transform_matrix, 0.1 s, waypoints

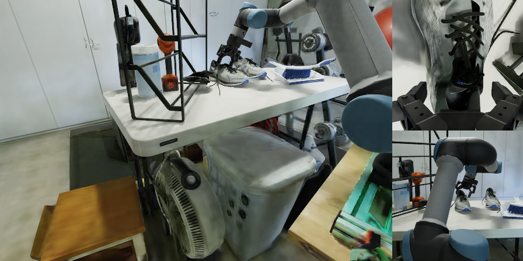R 807 -206 89, 29 26 -92, 8 95 29, 85. Camera 56 653 253, 68 -58 -44, -66 -75 -3
matrix: -0.955 0.080 0.285 0.807 0.156 0.954 0.257 -0.206 -0.252 0.290 -0.923 0.089; gripper: 0.085

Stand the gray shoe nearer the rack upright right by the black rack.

matrix: -0.957 0.077 0.278 0.810 0.152 0.954 0.257 -0.203 -0.246 0.288 -0.926 0.077
